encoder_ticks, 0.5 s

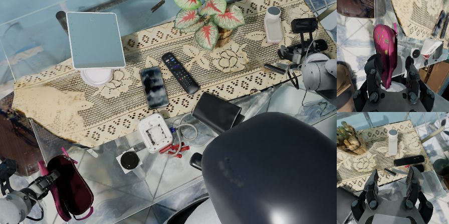R joints -124 -16 120 -116 -14 43 33, 427 -520 175, 68 -34 -65, -42 -91 4, 79. L joints 137 23 -105 -92 -48 -11 -28, 429 379 121, 37 -43 -82, 8 -87 49, 60. Camera 116 134 1200, 29 -16 -94, -49 -87 0
635,1866,3414,722,1888,2539,2424,79,3606,2312,851,1002,1501,1919,1734,60

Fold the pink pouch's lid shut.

635,1864,3414,722,1886,2539,2424,80,3496,2335,894,878,1502,2041,1765,60
